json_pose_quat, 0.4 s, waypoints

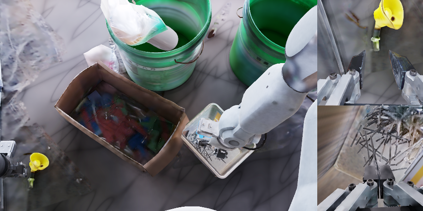R 274 -267 46, -1 1 -100, 86 -50 -1, 2. L 337 350 103, 0 0 -100, -21 -98 0, 33. Camera 103 -26 1188, 31 -7 -95, -24 -97 0
{"right": {"position": [0.274, -0.267, 0.046], "rotation": [0.005, -0.867, -0.498, 0.003], "gripper": 0.002}, "left": {"position": [0.337, 0.350, 0.103], "rotation": [0.002, -0.995, 0.105, -0.001], "gripper": 0.033}}

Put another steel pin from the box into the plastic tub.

{"right": {"position": [0.274, -0.273, 0.037], "rotation": [0.004, -0.868, -0.497, 0.003], "gripper": 0.000}, "left": {"gripper": 0.032}}
